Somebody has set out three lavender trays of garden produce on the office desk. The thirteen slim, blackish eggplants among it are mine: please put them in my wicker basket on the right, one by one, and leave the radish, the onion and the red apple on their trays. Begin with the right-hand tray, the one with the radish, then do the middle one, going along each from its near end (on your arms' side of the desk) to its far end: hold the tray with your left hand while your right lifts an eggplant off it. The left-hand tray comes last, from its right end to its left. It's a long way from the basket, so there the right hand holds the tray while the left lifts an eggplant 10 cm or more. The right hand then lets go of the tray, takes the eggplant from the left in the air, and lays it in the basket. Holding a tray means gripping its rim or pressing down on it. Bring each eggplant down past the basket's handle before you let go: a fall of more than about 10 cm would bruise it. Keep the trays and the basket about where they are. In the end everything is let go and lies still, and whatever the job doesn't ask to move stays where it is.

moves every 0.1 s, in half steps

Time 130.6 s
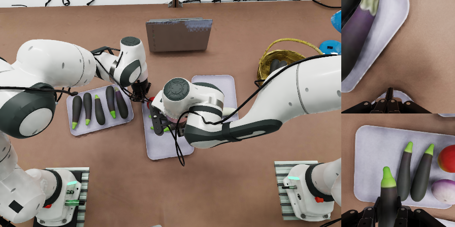C571 R504725316502600500475500597029e602598291 L463751354499597476559520579000e411606300

L500512500
R498504500 L500512500
R498504500 L500512500
R496502502 L500512500
R496502502 L500512500
R496502502 L500512500
R496502502 L500512500
R496502502 L500512500
R496502502 L500512500
R519496521500498498490 L500512500
R541490540500496498490 L500512500
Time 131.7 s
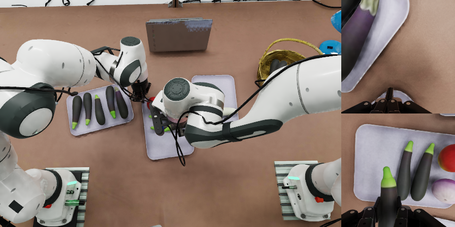C571 R504725317503600500475500597029e603598291 L463751354499597476559520579000e411606300

R546488542 L500512500
R564486546502494496490 L500512500
R578484545504492494490 L500512500
R588482545504492492490 L500512500
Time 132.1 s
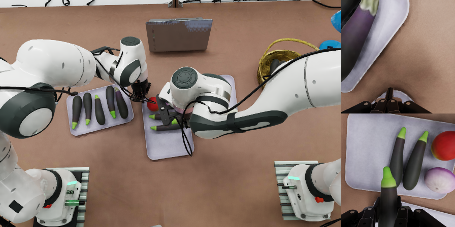C571 R512725325504600500472501596029e606596292 L463751354499597476559520579000e411606300

R573482533504494494490 L500512500
R575482535504494494490 L500512500
R579482537506494494490 L500512500
R588482543506492494490 L500512500
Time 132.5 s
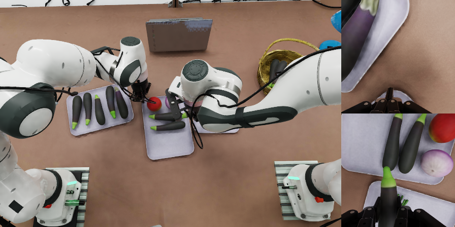C571 R522724331507600501469501595029e610594290 L463751354499597476559520579000e411606300

R573484533504494496490 L500512500
R573484535504494496490 L500512500
R575484539504494496490 L500512500
R582484545504492494490 L500512500
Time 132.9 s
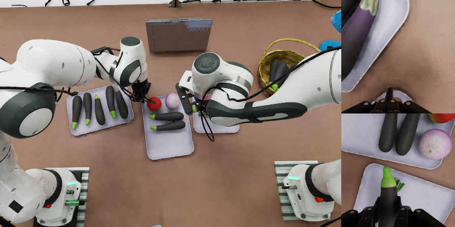C571 R532723338509600503465501594029e614592288 L463751354499597476559520579000e411606300

R567486535504494496490 L500512500
R571484537504494496490 L500512500
R573482539506494496490 L500512500
R582482545506492496490 L500512500
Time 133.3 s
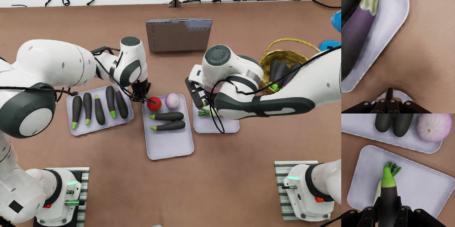C571 R542722344512599503463501593029e617590286 L463751354499597476559520579000e411606300

R567484535506494496490 L500512500
R569484539506494496490 L500512500
R573484541506492496490 L500512500
R580482549506490494490 L500512500
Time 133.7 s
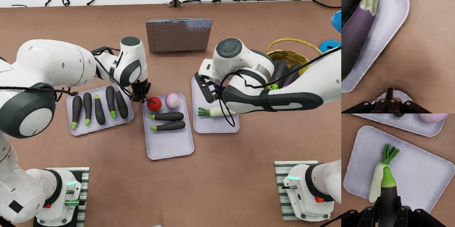C571 R550721349513599504461502592029e620589284 L463751354499597476559520579000e411606300

R567484541508492496490 L500512500
R568484543508492496490 L500512500
R572484545508490494490 L500512500
R582484553510488494490 L500512500
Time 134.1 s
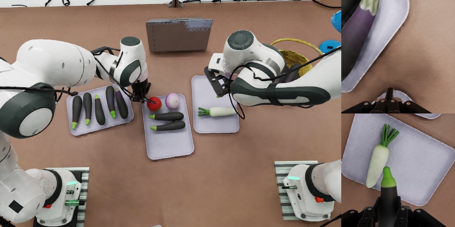C571 R561719356515599504458503591029e622588283 L463751354499597476559520579000e411606300

R568486545510490494490 L500512500
R570484549510490494490 L500512500
R572484551512490494490 L500512500
R582484557512488492490 L500512500
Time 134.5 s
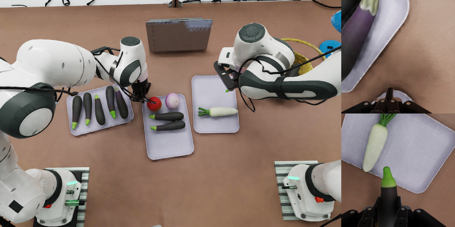C571 R571718362517598506455503589029e625587282 L463751354499597476559520579000e411606300

R566486547510490494490 L500512500
R568486547510490494490 L500512500
R572484551510488492490 L500512500
R582482557510486492490 L500512500
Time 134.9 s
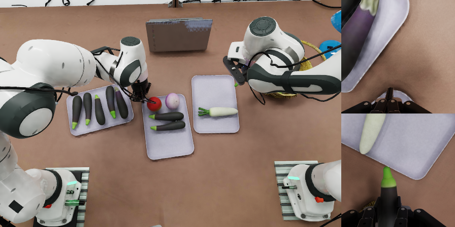C571 R579717368518598507453503588029e626587282 L463751354499597476559520579000e411606300

R566484547510488494490 L500512500
R568484549510486494490 L500512500
R570484551510482492490 L500512500
R580484555510478492490 L500512500
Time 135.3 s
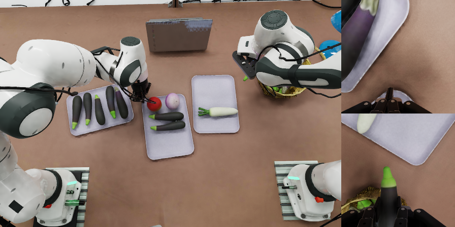C571 R590716376520598509447503585029e628587283 L463751354499597476559520579000e411606300

R566486545508482494490 L500512500
R570486545506474494490 L500512500
R574486545506464492490 L500512500
R569488541506464492490 L500512500
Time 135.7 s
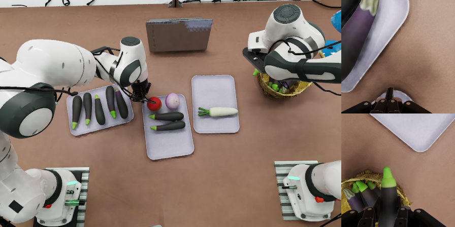C571 R600715382520597512437504578028e630587284 L463751354499597476559520579000e411606300

R567490533506460494490 L500512500
R563494526504454494490 L500512500
R561496520502448494490 L500512500
R561500516502444494490 L500512500
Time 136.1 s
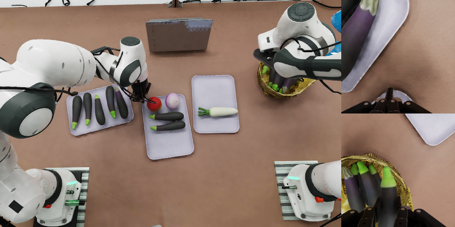C571 R609716386518597515422505562028e632587284 L463751354499597476559520579000e411606300

R554512512502446494490 L500512500
R546526510502448494490 L500512500
R532550507502462494490 L500512500
R520572507504472494490 L500512500
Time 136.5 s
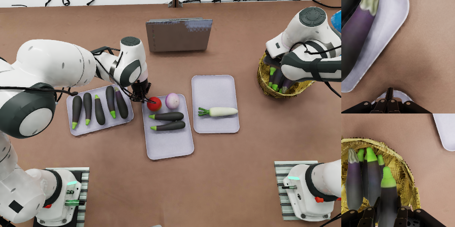C571 R615720387516597518410507543028e633587285 L463751354499597476559520579000e411606300

R510592506504484496490 L500512500
R504608508504490498490 L500512500
R500584510 L500512500
R502574510 L500512500
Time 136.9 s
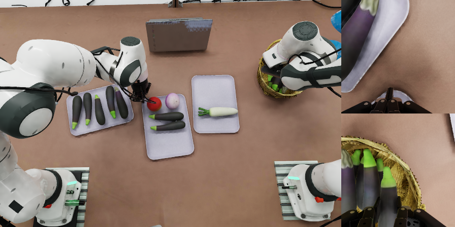C571 R616732386516597518408507538028e633590293 L463751354499597476559520579000e411606300

R504562510 L500512500
R505544514506498500490 L500512500
R503530514 L500512500
R501518514506500500514 L500512500
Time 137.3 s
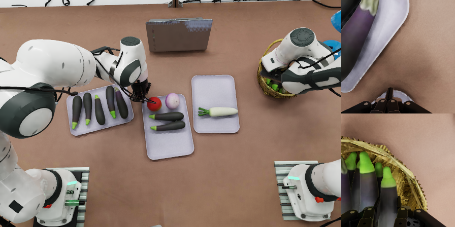C571 R618738386515597519408507538028e633592297 L463751354499597476559520579000e411606300

R500510512504500498514 L500512500
R500504510504500498514 L500512500
R502500508504498498511 L500512500
R504474502 L500512500
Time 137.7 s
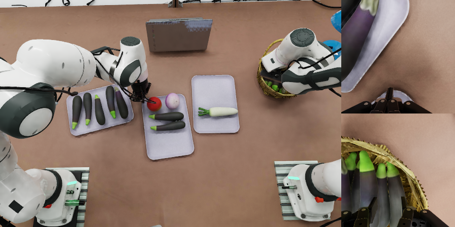C571 R618738386515597519408507538042e633591297 L463751354499597476559520579000e411606300

R508448496 L500512500
R506412490 L500512500
R503382480500498498500 L500512500
R473378465500504500500 L500512500
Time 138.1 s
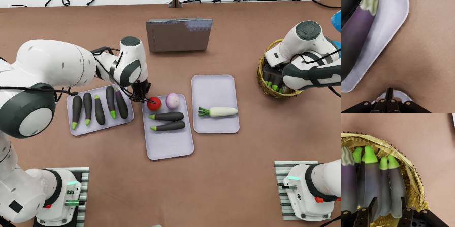C571 R618728387515597519408506539042e633589291 L463751354499597476559520579000e411606300

R448384454500510500500 L500512500
R426420445500516502500 L500512500
R414454441500518504500 L500512500
R410478443502522504500 L500512500
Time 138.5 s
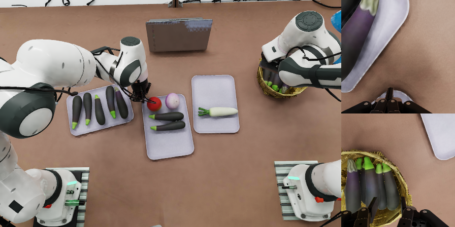C571 R607716381514597518411505545042e633585279 L463751354499597476559520579000e411606300

R436494456500518504500 L500512500
R438496458500518504500 L500512500
R434494457502520504500 L500512500
R422492453502524504500 L500512500
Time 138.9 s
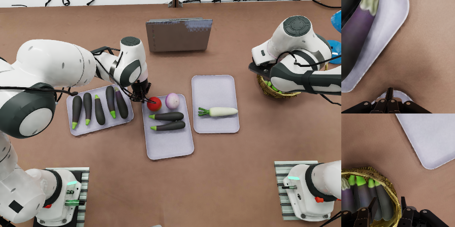C571 R597716376514598517415503553042e631585277 L463751354499597476559520579000e411606300

R435490460502518502500 L500512500
R433490459502518504494 L500512500
R431490459502520504494 L500512500
R422492457502524504494 L500512500
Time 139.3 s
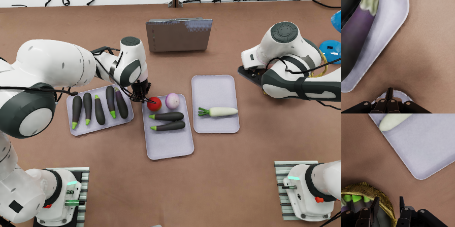C571 R587717369513598516420501560037e629585276 L463751354499597476559520579000e411606300

R435492466502518502500 L500512500
R431494465502520504500 L500512500
R425500467502522504500 L500512500
R415504463502524504500 L500512500
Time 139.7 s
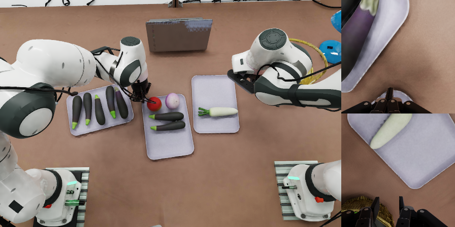C571 R577717364512598516426498567036e628585275 L463751354499597476559520579000e411606300

R429504471500518504500 L500512500
R425510471500518504500 L500512500
R419516471498520506500 L500512500
R409522467498524506500 L500512500
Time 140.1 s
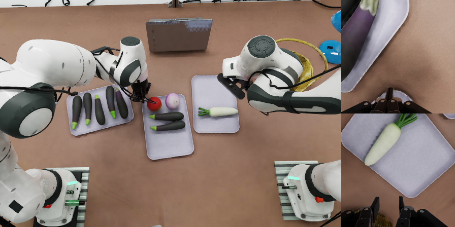C571 R568718358511598516432496573036e626586275 L463751354499597476559520579000e411606300

R423520473498518504500 L500512500
R419520471498518504500 L500512500
R415520471498520504500 L500512500
R407522466498524504500 L500512500
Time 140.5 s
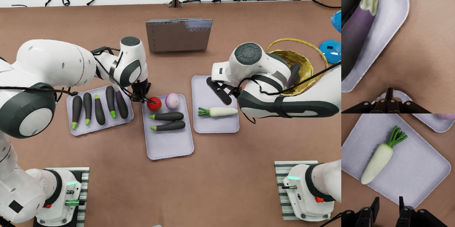C571 R558720353509599514439494579036e624586278 L463751354499597476559520579000e411606300

R423518475498518502500 L500512500
R421520475500518502500 L500512500
R419520475500520504500 L500512500
R409522469502522504500 L500512500
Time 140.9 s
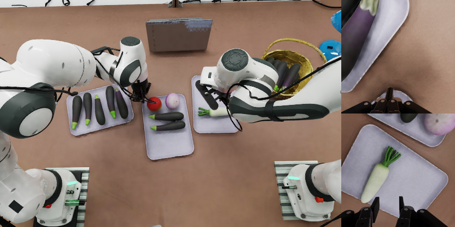C571 R547722347507599512447493585036e621588281 L463751354499597476559520579000e411606300

R425520477502516502500 L500512500
R423520477502516500500 L500512500
R421522479502518500500 L500512500
R411524475504522502500 L500512500
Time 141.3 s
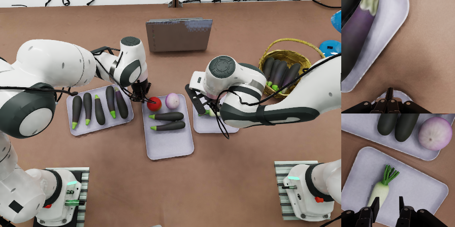C571 R537724341506599511455493589036e617590285 L463751354499597476559520579000e411606300

R425522481504516500500 L500512500
R423524479504516500500 L500512500
R419524477504518500500 L500512500
R409524473504520502500 L500512500
